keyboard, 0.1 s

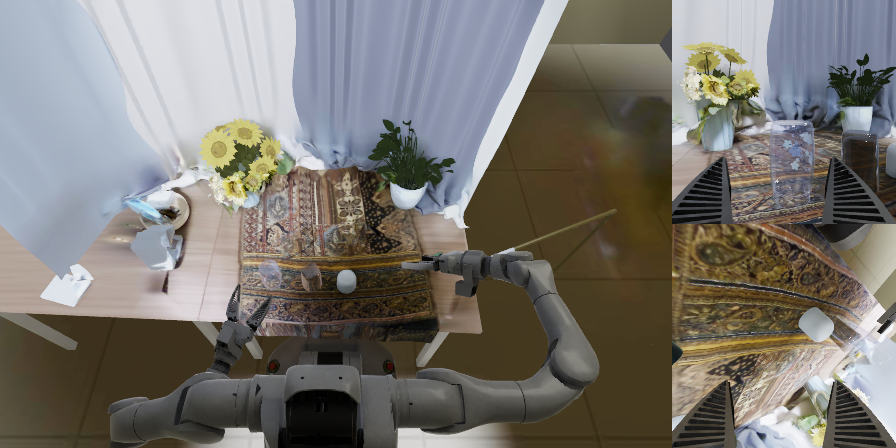R 258 1201 622, -72 59 37, -69 -54 -49, 109. L -278 1280 544, 31 -4 95, 95 1 -31, 109. Camera 1365, 0 84 54, 100 0 0

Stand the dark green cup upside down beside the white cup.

R> d16 f5 w3 i2 l1 z2 L> z2
